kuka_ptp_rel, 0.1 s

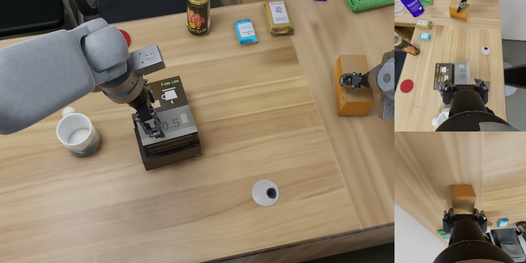R joints -145 -36 64 79 -49 13 -19, 591 -488 67, 49 -11 -87, 22 98 0, 68. L joints 129 71 -64 -83 -82 25 40, 525 54 189, 2 -26 -96, -100 -10 0, 91. Camera 113 49 1013, 40 -8 -91, -20 -98 0

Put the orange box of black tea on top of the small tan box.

R: PTP_REL {A1 1.16, A2 0.70, A3 0.10, A4 2.08, A5 -0.23, A6 -0.83, A7 -1.18}
R: GRIP(61.2)
L: PTP_REL {A1 -1.74, A2 -3.18, A3 0.88, A4 -2.80, A5 -0.27, A6 -0.03, A7 -1.08}
L: GRIP(92.2)
